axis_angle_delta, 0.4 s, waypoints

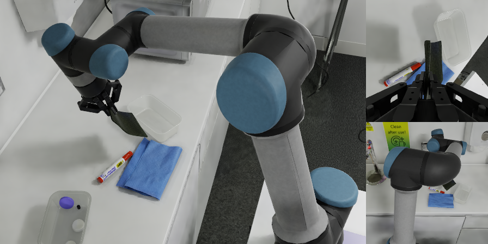R 598 -75 196, -20 -25 -95, -68 -66 32, 6. Camera 128 665 1041, 23 -65 -72, -94 -33 0

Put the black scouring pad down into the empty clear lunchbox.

position: -2.5 -9.9 -0.9; rotation: -0.20 0.25 0.95 12.7; gripper: 0.0
